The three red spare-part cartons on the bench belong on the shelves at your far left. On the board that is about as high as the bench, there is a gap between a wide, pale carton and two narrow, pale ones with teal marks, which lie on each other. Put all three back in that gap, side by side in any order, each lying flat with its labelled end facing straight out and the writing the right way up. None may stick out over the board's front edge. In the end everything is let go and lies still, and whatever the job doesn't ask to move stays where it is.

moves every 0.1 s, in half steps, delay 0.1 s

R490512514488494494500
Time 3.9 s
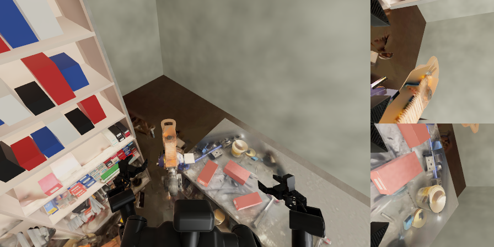C549 R622749352475558578595499531103e620744235 L427753393529529591595500470104e434779274

R482526527475486485500
R475530534470482482500
R477530533470484482500
R477530533471484483500
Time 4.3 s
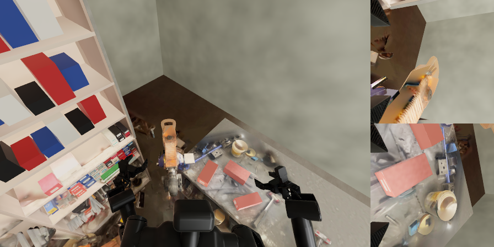C549 R619754357475572565592496539103e628733244 L427753393529529591595500470104e434779274

R477530533471484483500e543392572
R477530533470484482500e535374578
R480532534469484480500
R477534533469484480500
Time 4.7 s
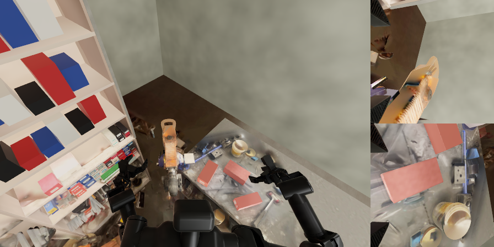C549 R613760364478586547586495551103e635711259 L427753393529529591595500470104e434779274

R480532534470484477500
R477536533470484477500
R474540533470486477500
R470540533470486477500
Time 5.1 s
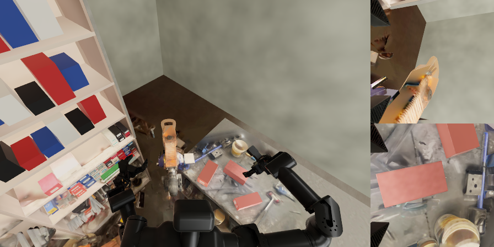C549 R607765371486596526579495561103e630684280 L427753393529529591595500470104e434779274

R463538538471484479500
R463536535474484479500
R469532529479486483500
R474526523483490485500
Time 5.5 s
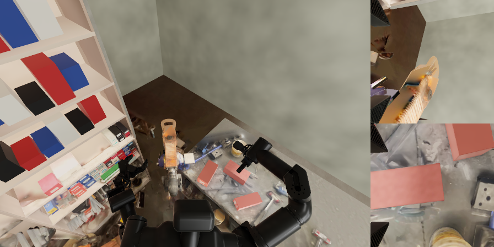C549 R600772378498600507571496570103e615673303 L427753393529529591595500470104e434779274

R486516515490496492500
R488512511491496494500
R489510512491496494500
R485512513493494493500
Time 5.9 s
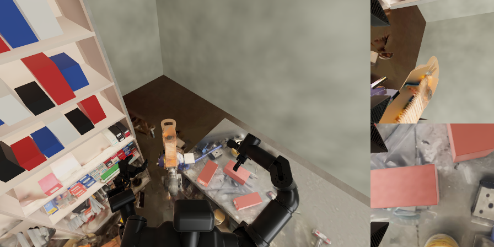C549 R597774381504600498568498573103e606673313 L427753393529529591595500470104e434779274

R491510511494496495500
R493510507494496495500
R495508506495496496500
R493508505495498496500
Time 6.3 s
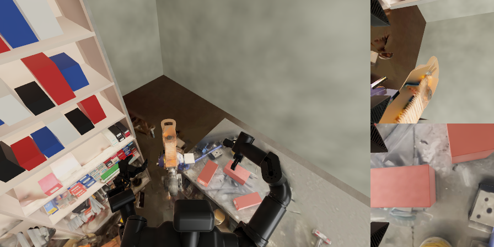C549 R594776383508600494565499576103e599674318 L427753393529529591595500470104e434779274

R496506508495498496500
R495506506495498496500
R498506504
hold
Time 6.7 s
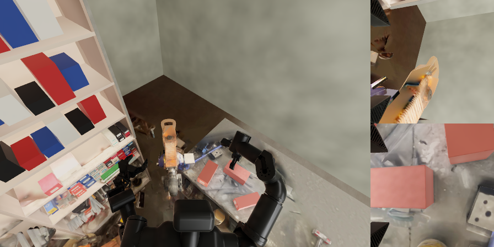C549 R593777385510599491564500577103e596675321 L427753393529529591595500470104e434779274

hold
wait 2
R507528495
R513556491
R510570486
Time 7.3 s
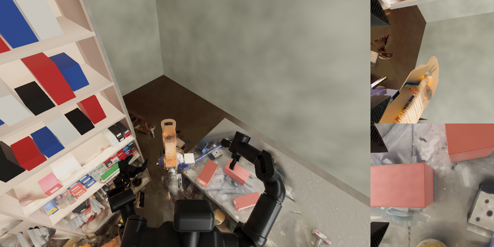C549 R594780385511599492564499577103e596677321 L427753393529529591595500470104e434779274

R505568487
R502564492 Le480496489
R504560492 Le476496487
R503548493 L493504497
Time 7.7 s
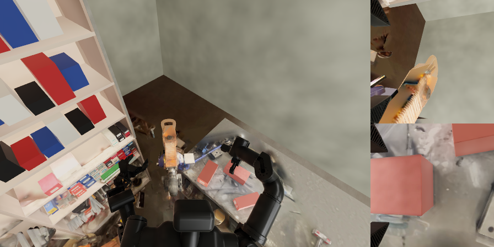C549 R596793383511599491564499577103e598684323 L428752393529529591595500469104e433778274

R501538494
R499520498500500500460
R499508498500500500460
R498500501501500502460
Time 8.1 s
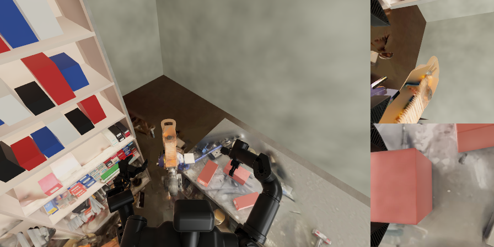C549 R597799382511599491564500577091e598688324 L427753393529529591595500469104e432778273

R498500501501500502460
R498500501500500500460
R498500501500500500460
hold
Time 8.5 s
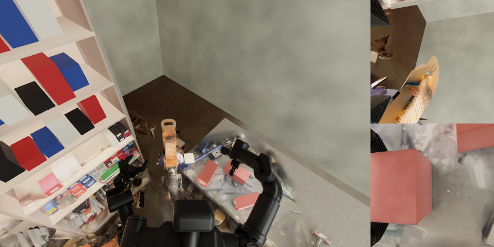C549 R597799382511599491564500577083e598687324 L427753393529529591595500470104e432778273

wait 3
R500470500
R500440500
R502436506 Le483496493
R496432515504500502490 Le479496490
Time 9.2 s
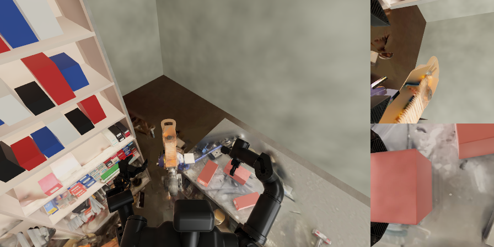C549 R596794381510599490564501577082e599684323 L428753393529529591595500469104e431778273

R487428509502502503490 L496502498
R487430514504504502490
R467442523507506507490
R447452529509508513490
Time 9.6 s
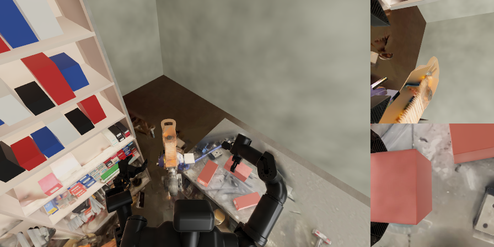C549 R594783382508599491566502575082e598678321 L427753393529529591595501470104e429778272

R437450536510508515490
R461462527506506508490 Le479494490
R458466527507506510490 Le478494489
R449466528506510513490 L494502499
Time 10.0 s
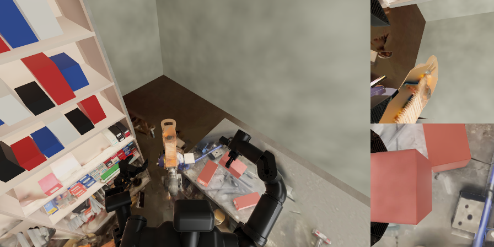C549 R584776387499600495569504572082e597677321 L428753393529529591595500469104e428777271

R435462536509510516490
R453472527507506510490
R454470525506508513490
R446466528507512514490
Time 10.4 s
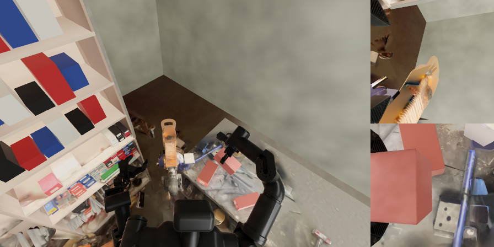C549 R574771392490600499573508568082e594677322 L427753393529529591595500469104e427777270

R433460534509512516490 Le482494491
R451468524506506513490 Le480494489
R454468525506508513490 L509492503504502509500
R446464528506512515490 L528478509510506515500
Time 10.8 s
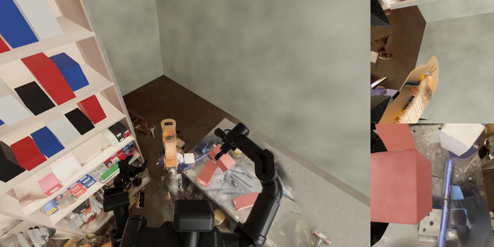C549 R563766396482598504576512563082e592677323 L427752393529529591595502470104e424776269

R432456532508512519490 L542474512511508516500
R451466524506508513490 L530484508508506512500
R455466524506510513490 L532482507508508512500
R446462528506514515490 L533478509510506515500
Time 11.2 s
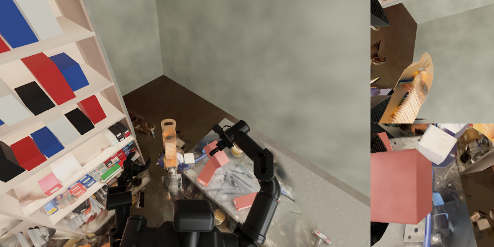C549 R554761401473596509580517558082e590677325 L433748395530526592593513466104e422775269

R431452531506514520490 L541474510511508516500
R451464524505510514490 L533484506508506512500e469488497
R454464522506512515490 L530482508508506512500e468486500
R448458526507516517490 L536478509510508515500
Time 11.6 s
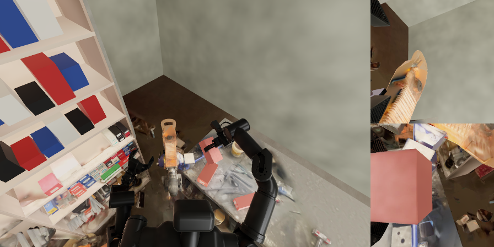C549 R543755405465592515583523551082e588678326 L438744397530522593590525464104e418774269

R434448531508516522490 L541474510513508518500
R454460525506510515490 L530482508508506512500
R453462523504512517490 L532480507508508512500
R447456529505518518490 L534474511512508514500
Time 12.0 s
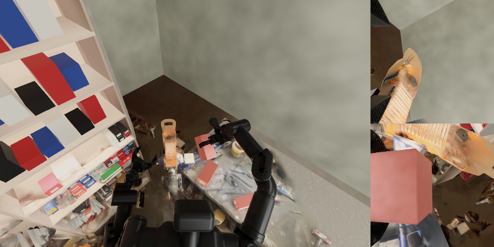C549 R534749409458588521585530543082e587678326 L444740399532520593585537462104e413771271

R435446533506518523490 L540472512513508515500
R437446532506518523490 L542474512511508516500
R439448535504522524490 L544470514513508518500
R446454528502518520490 L537474511510508515500
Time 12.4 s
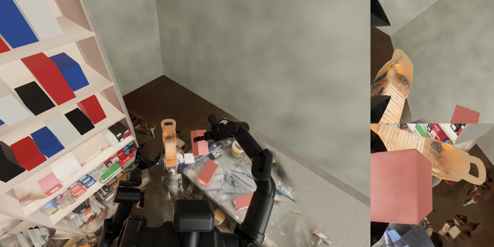C549 R523742416450581530586541532082e587680327 L451734401535516592577551462104e409769274

R449454528502518520490 L537474511510508515500
R442448533503524522490 L541472513514508517500
R451452524502518520490 L534476511511506512500
R453456523500518522490 L533480509509506513500
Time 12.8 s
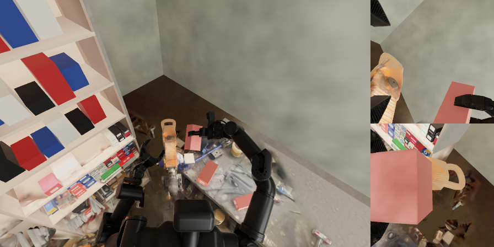C549 R513735421446575539584551519082e587681327 L458729403537512592569563464104e404765280

R448452534501526526490 L537474511511508516500
R456458521502516520490 L530480508508508512500
R457464515499516520490 L528480509510506510500
R452460529495526525490e500534510 L534476511512506514500
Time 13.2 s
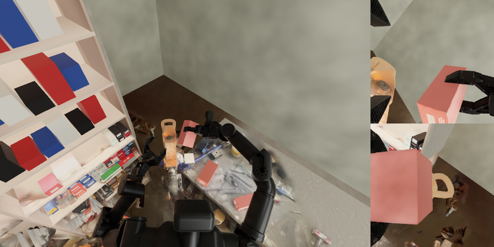C549 R506730426443568546578562506082e588683328 L464725405540510591560572465104e401761285

R440456532493528529490e495546513 L533478509509506513500
R438462526493526532490 L525480507507506510500
R459472514498516521490 L513490505504504502500
R464478511497512517490 L512492504504502502500
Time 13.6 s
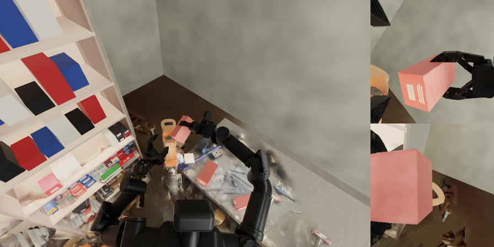C549 R497726432443561554567573488081e586690330 L469721407542509590552579468104e398757290

R466476518495518518490e484538511 L514494503502502503500
R463474516496518519490e482546513 L514492503503504505500
R467476506497508517490 L507494503
R475478505499504513490 L507498503
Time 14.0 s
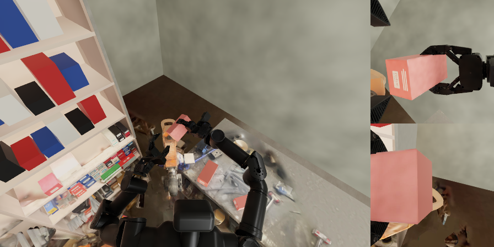C549 R492725435444558559558578478081e584696332 L471719408543508590549582469104e398756292

R481476511501508512490 L508498502500502500500
R482476513501510512490e486534507 L508496502501502502500
R479476505500506510490e483540507 L507496503
R478476503499504513490 L507498500
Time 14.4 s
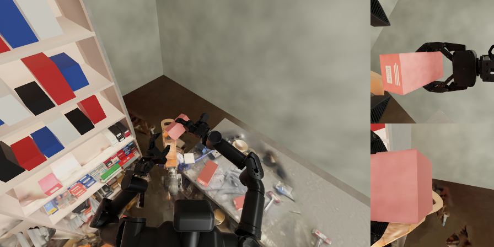C549 R490725437445557561554580473081e582700333 L472719408544508589547583470104e397755293

R483478507500504510490 L506500501502502499500
R487476509501506509490 L506500501
R486476507501506509490e483522504 L504502502500500500500
R488478504502502506490e488520504
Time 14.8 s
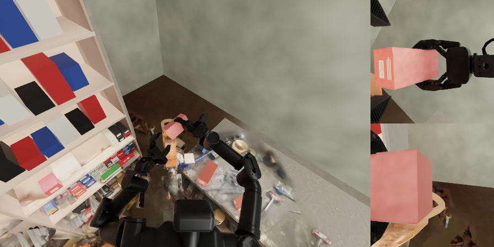C549 R488724438445556562549582470081e579703333 L473718408544507589546584471104e397755294

R488480501500500507490
R497480502
R497476502
R497478502
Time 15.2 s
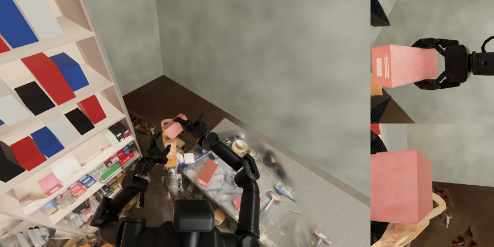C549 R487725438445556562548582468081e578706334 L473718409544507589546584471104e397754294

R494478502
R496482501
R497488499
R498492501
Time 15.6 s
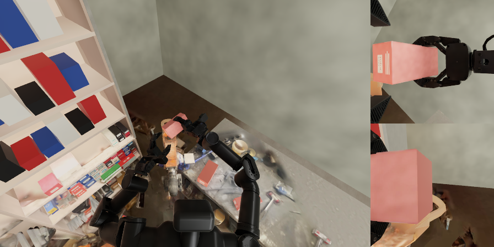C549 R486723438444555562547583469081e578706334 L473718409544507589546584470104e397754294

R498496501
hold
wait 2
L512504524
L521508548
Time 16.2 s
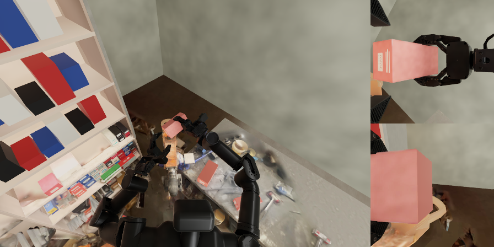C549 R486722438444554563546583469081e578705334 L473719409544507589546584470104e398754295

L530502564
L534496567
Re497516499 L537494567
Re497518499 L537494567
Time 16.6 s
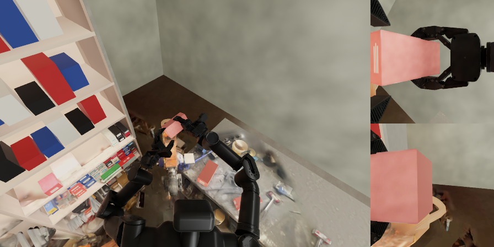C549 R486722438444554563547583470081e578706334 L479721421544508589546583470104e403754304

R499504498 L524492542
R502506499 L516492530
R503504501 L517496532
L513498523500498500460
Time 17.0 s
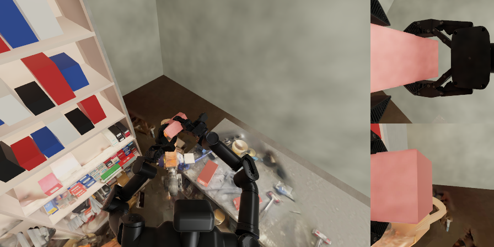C549 R486722438444554563546583469081e577707334 L483721430544508589546583470104e408753311

L507494507502498499460
L503494501502500499460
L503498501500502500460
L503498501500502500460
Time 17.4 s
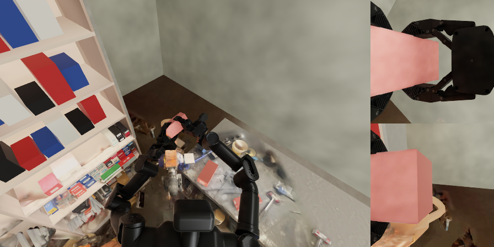C549 R487722439444554563546583469081e577707334 L484721432543507590547583471084e410753313

L503498501500500500460
L503500501500500500460
hold
hold
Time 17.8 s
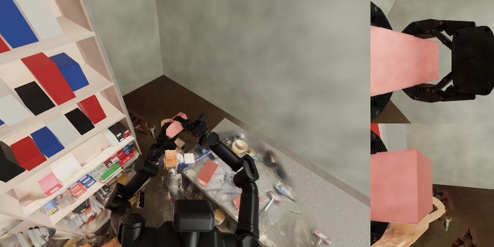C549 R487722439444554563546583469081e577708334 L484720432543507590547583471083e410753313

R499500498500498500523
R498500497500498500523
R496500498500500500521
R500502500500500500510
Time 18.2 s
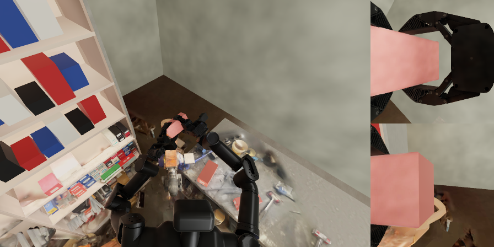C549 R486721438444554563546583470097e577707334 L485721432544508590546583470083e410753313

R503504501 L496494501
R504504502 L497492499
R504504502 L497492499
R504504502 L497492499
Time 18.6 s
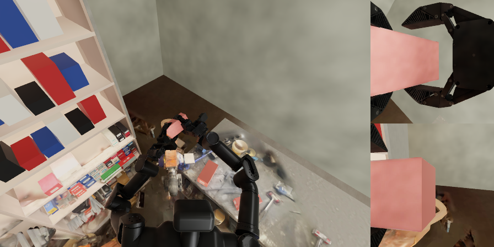C549 R486721438443554562546584470103e578707334 L484722432544508590547583470083e410753313

R504504502 L499492498
R504504502 L499492498
R520488484 L500494500
R535472463 L500494500
R543462453 L498496501
R525478466 L498496501
R524504461499500488500e525514490
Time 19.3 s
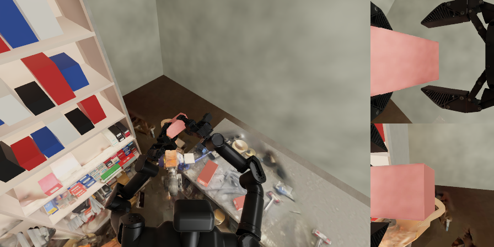C549 R492715432444553563546584470103e585707332 L484721432544508590547583470083e410753313

R528528446496502476500e525512490
R517520461497500485500
R507532475497500482500 L471508496500490493490
R508554477495502475500 L442516494497482485490
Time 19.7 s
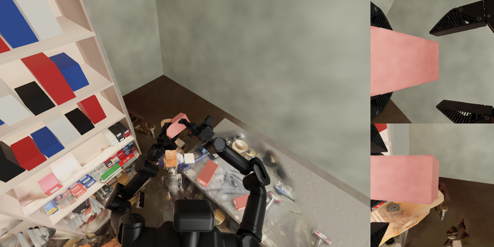C549 R497718425451561563555577468103e589708330 L483721432543507590548583471083e410753312

R503556473495502475500 L438524492496480483490
R508556470495502475500 L443528488496482483490
R517560464495502472500 L439528486496480483490
R519558465495500475500 L442528489494480485490
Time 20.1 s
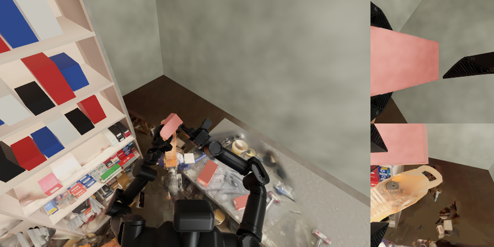C549 R500728420464571561567565464103e589708330 L470724431530504595560577478083e411758306

R527554465494502477500 L443530488494482485490
R537554462494504477500 L440528488495482482490
R533550463494502480500 L442528489496480483490
R534550464494502480500e519484492 L443532488496480483490
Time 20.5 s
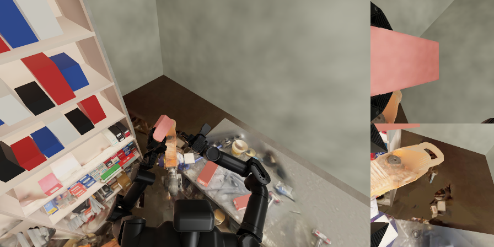C549 R506738413478577559575552460103e591708329 L457729429516504599571569486083e413764300

R537550462494504480500e519478492 L445532487496482483490
R538546464494502480500 L443532488496482483490
R537544465495502482500 L444534490496482483490e534528472
R539544465494504485500 L443536488496482481490
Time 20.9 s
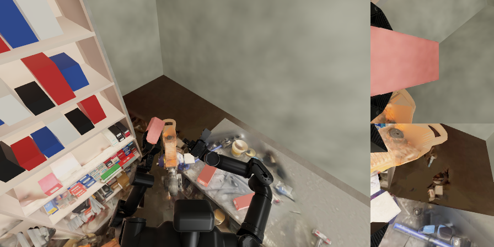C549 R513747406489582556580541456103e594705328 L444734427502505600580560496083e417768295

R534544464494502485500e516478491 L443536488495482482490
R535544466494502485500e514472493 L444538490496480483490
R539538468496502483500 L446536489496480483490
R537538469495504486500 L447540490496482483490
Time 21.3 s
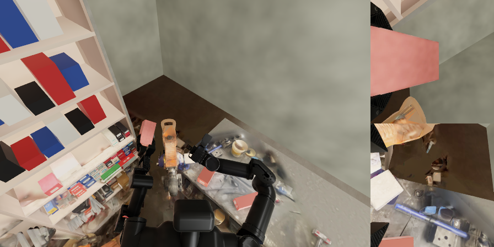C549 R520755400499584554583531453103e597702327 L431740425487508599586550507083e424773291

R533540467494504487500 L445542492496482483490
R530540467494502487500e507472495 L445540492496482483490
R532540468494502487500e504464495 L447540490497484482490
R535528473496502488500 L447542490497482482490e510504493
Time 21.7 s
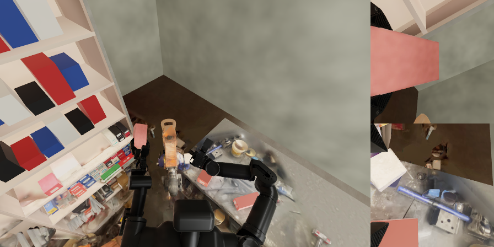C549 R526762394507586550584522450103e599701326 L417747424474512596589541519083e430775289

R531530474496504491500 L448542492496482483490e505502497
R529532472495504489500e501478497 L447540493494484485490
R518524480495500493500e494468499 L471522496499490491490
R519516485497500492500 L473522497500490490490
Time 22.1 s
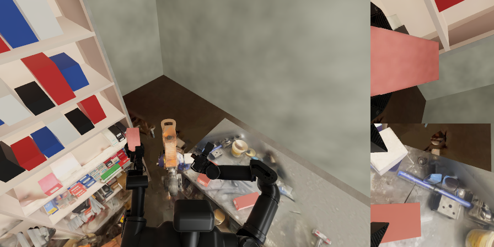C549 R532768389514587548584516447103e599697325 L405755421463519591590532531083e432776288

R524520481497502492500 L464530498500488486490e501500502
R525530473496502491500 L448542495496482483490e496498505
R518522480495502493500e493474500 L467522498497490492490
R513518484497500495500e488468501 L470520499500492490490
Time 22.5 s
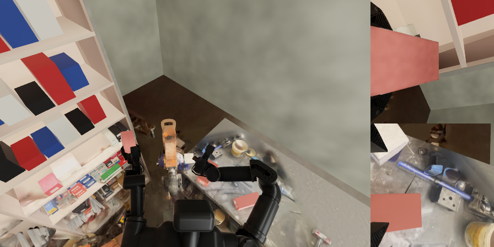C549 R536771386518587546583511446103e599694325 L396762420454524586588524540083e434776289

R513508491500500493500 L466530499500488486490
R514516485498500494500 L448542495497482485490e497496509
R509514489 L471524501500490490490e483496504
R511514488498500497500e493486500 L470522502499492491490
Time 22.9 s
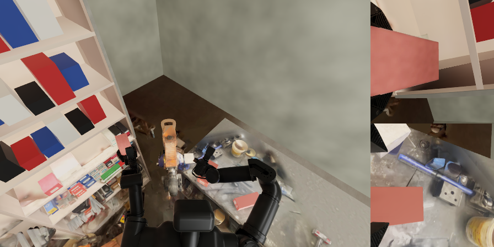C549 R538773384521587545584508446103e598691325 L387769418448529580585517549083e435776290

R514514488497502495500e491482501 L460530498499488488490
R513514486495502493500 L451544495499484484490
R508510490 L472526502500492490490e485494506
R509512489 L473522504500492490490e478492508
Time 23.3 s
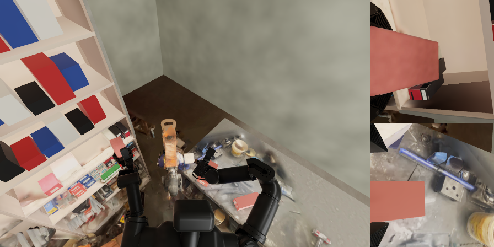C549 R540775383524587544583505445103e597689325 L377777416442535574581511558083e435775292

R513516486498500497500 L461530503500488490490
R514518485497500495500e494492502 L452540497498484487490
R511514488e491490501 L472526502500490490490
R509508492499500496500 L481516508502494492490e478492508
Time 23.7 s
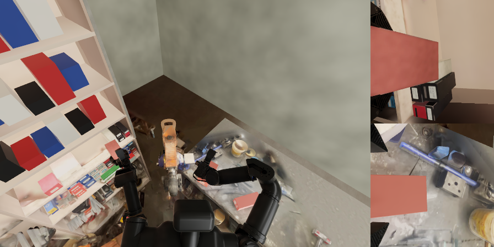C549 R542778381525587542583503444103e597688325 L368784415437541567575507566083e433774295

R509508492 L483516507502494492490e472492505
R506510491 L476516504499496496490
R506508491498500497500 L482510505499496496490
R506508491 L490506507501498494490
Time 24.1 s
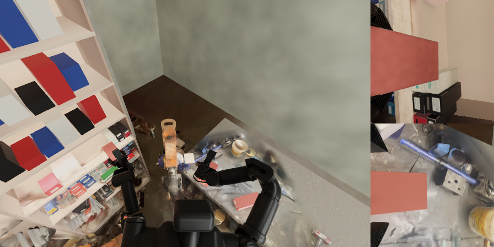C549 R543778380527587542583502444103e596688325 L363789414436545562571503571083e430773296

R504508492 L494502509e481494501
R503506493 L498504508501500497490e479494498
R503506493 L496504505
R504506495 L497504507502500499490
